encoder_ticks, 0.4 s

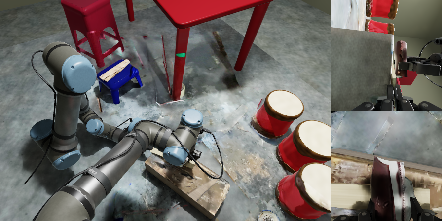R joints -56 -103 -102 -69 91 -1, 518 -112 150, -2 -2 -100, 57 -82 0, 51. L joints -73 -120 -153 -62 -19 -302, 415 28 97, 57 -81 15, 1 20 98, 5. Camera 260 -400 1034, 29 51 -81, 87 -49 0
1413,880,888,1268,3079,2040,51,1214,688,312,1344,1835,-1386,5

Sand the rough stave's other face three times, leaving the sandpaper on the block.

1383,886,874,1278,3077,2032,11,1251,789,309,1098,1863,-1203,71
